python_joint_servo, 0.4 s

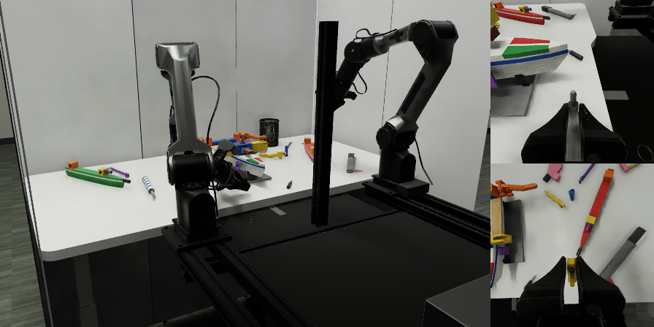R joints 3 66 -44 5 44 7, 268 -280 201, 48 10 -87, -9 -98 -16, 10. L joints -14 118 -29 78 -55 -4, 202 64 31, -2 -84 -55, -100 3 -1, 10. Camera -816 626 453, 84 -46 -29, -49 -87 -1
right.servo_j([0.049, 1.149, -0.760, 0.089, 0.769, 0.117])
right.gripper.move(0.010)
left.servo_j([-0.241, 2.059, -0.500, 1.361, -0.962, -0.061])
left.gripper.move(0.010)

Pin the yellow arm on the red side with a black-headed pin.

right.servo_j([0.034, 1.394, -0.935, 0.260, 0.889, 0.505])
right.gripper.move(0.000)
left.servo_j([-0.233, 1.730, -0.638, 1.464, -0.824, -0.165])
left.gripper.move(0.000)
